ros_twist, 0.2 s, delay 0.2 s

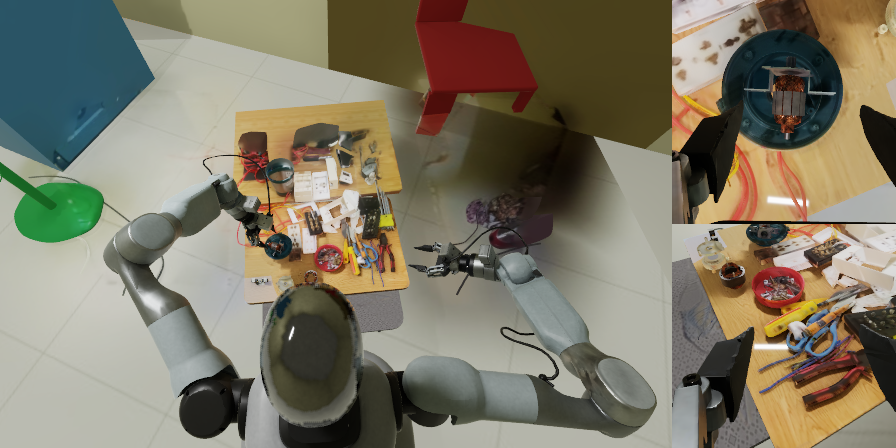R 393 -297 221, 37 81 -47, 91 -42 -1, 62. L 529 185 104, -13 -35 -93, -94 35 0, 70. Camera -19 -21 1247, 47 -3 -88, -4 -100 1

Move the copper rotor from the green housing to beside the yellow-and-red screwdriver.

right_twist: {linear: {x: 0.000, y: 0.000, z: 0.000}, angular: {x: 0.00, y: 0.00, z: 0.00}}
right_gripper: {position: 0.062}
left_twist: {linear: {x: -0.003, y: 0.000, z: -0.002}, angular: {x: 0.00, y: 0.00, z: 0.00}}
left_gripper: {position: 0.070}
